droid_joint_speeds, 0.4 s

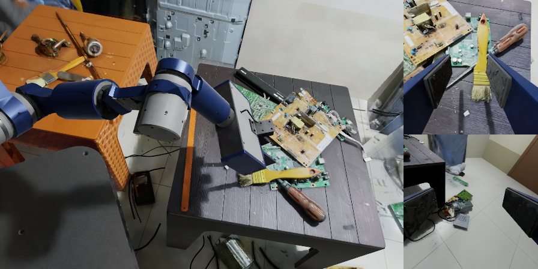R joints -138 68 120 -144 33 35 -15, 385 -405 115, 92 -1 -39, 12 -95 30, 86. L joints -102 -124 131 -83 34 77 -21, 549 15 91, 61 -21 -76, -33 -95 -1, 42. Camera 272 -160 567, 29 47 -84, 90 -42 8

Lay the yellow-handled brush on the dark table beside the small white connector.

[0.00, 0.00, 0.00, 0.00, 0.00, 0.00, 0.00, 0.00, -0.18, -0.08, -0.06, 0.32, -0.06, -0.05, -0.10, 0.52]
